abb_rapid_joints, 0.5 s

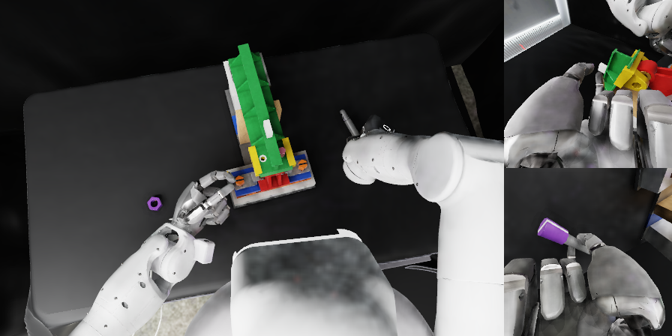R joints 103 -12 -78 79 15 -43 -19, 487 -271 36, 11 15 -98, -45 89 8, 15, tips -40 -84 193, -39 -109 194, -23 -78 94, -2 -80 88, 17 -86 79. L joints 13 -51 42 105 -18 0 17, 364 71 251, 16 -86 48, 71 -24 -67, 11, tips -47 86 187, -47 106 188, -27 82 91, -7 83 86, 12 89 76. Camera 188 52 1101, 23 -3 -97, -13 -99 0
T_ROB_R: MoveAbsJ [102.7,-12.0,-78.1,78.5,14.6,-42.5,-19.0], vmax, fine, tool0;
T_ROB_R: g_MoveTo 14.9;
T_ROB_R: Set_thumb [-40.4,-84.3,193.1];
T_ROB_R: Set_index [-39.0,-108.6,194.0];
T_ROB_R: Set_middle [-22.5,-78.5,94.1];
T_ROB_R: Set_ring [-2.3,-80.0,88.3];
T_ROB_R: Set_little [16.7,-85.6,78.7];
T_ROB_L: MoveAbsJ [12.6,-51.3,41.8,105.1,-18.1,0.4,16.8], vmax, fine, tool0;
T_ROB_L: g_MoveTo 10.8;
T_ROB_L: Set_thumb [-47.5,86.1,186.6];
T_ROB_L: Set_index [-47.3,105.5,187.6];
T_ROB_L: Set_middle [-27.3,81.8,90.8];
T_ROB_L: Set_ring [-7.3,83.2,86.1];
T_ROB_L: Set_little [12.1,88.6,76.0];

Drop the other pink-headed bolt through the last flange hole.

T_ROB_R: MoveAbsJ [101.5,-9.3,-77.8,77.0,23.8,-42.8,-22.4], vmax, fine, tool0;
T_ROB_R: g_MoveTo 6.4;
T_ROB_R: Set_thumb [-40.4,-84.2,193.1];
T_ROB_R: Set_index [-38.8,-108.2,193.8];
T_ROB_R: Set_middle [-22.5,-78.4,94.2];
T_ROB_R: Set_ring [-2.3,-79.9,88.4];
T_ROB_L: g_MoveTo 11.4;
T_ROB_L: Set_thumb [-47.4,86.5,186.4];
